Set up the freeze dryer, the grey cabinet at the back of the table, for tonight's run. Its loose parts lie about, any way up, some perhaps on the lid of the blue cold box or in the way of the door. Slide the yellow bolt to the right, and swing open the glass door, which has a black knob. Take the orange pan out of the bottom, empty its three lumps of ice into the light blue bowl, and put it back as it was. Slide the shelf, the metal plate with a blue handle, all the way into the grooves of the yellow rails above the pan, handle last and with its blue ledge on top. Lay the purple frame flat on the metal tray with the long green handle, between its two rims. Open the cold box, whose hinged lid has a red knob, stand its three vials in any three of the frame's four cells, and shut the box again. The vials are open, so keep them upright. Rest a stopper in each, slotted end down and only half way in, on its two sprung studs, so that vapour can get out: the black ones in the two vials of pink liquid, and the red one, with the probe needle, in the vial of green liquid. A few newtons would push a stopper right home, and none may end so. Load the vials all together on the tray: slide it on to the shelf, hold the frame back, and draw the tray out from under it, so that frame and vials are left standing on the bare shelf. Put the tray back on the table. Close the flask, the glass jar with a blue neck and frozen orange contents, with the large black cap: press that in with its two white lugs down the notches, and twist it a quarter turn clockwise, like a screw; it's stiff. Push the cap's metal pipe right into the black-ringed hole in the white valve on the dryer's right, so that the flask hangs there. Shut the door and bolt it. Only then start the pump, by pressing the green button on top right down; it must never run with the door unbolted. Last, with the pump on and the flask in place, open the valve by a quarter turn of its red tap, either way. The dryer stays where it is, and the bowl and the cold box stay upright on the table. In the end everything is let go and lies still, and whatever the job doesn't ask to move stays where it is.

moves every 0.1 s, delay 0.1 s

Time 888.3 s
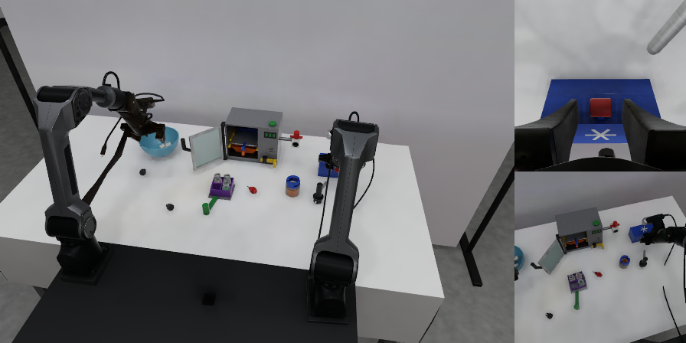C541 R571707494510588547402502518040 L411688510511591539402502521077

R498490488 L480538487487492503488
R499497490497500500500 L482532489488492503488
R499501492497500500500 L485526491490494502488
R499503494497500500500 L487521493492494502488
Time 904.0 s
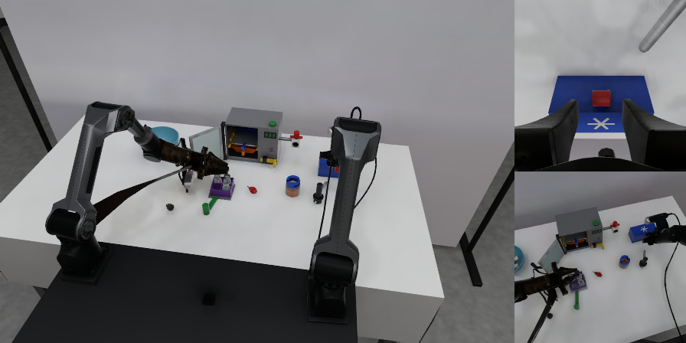C541 R571704490509589545402502518041 L474703488595532503500509400021

L502502502
hold
hold
hold
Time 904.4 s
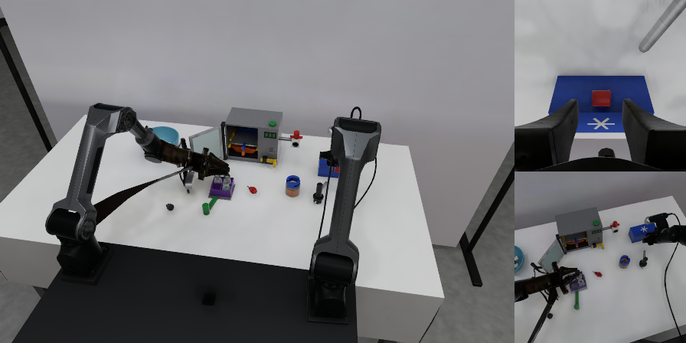C541 R571704490509589545402502518041 L474704488595532503500509400021

hold
L501500500500500499500
L500501499
L500504499
L500506499
L500507500
L500506500
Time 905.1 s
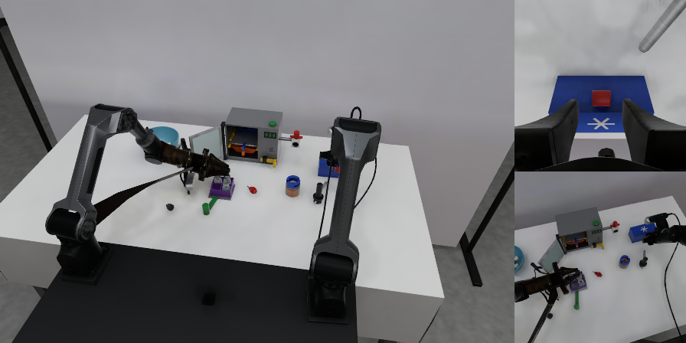C541 R571704490509589545402502518041 L474705488595531503500508400021

L500505500
L500505500
L500503500
hold
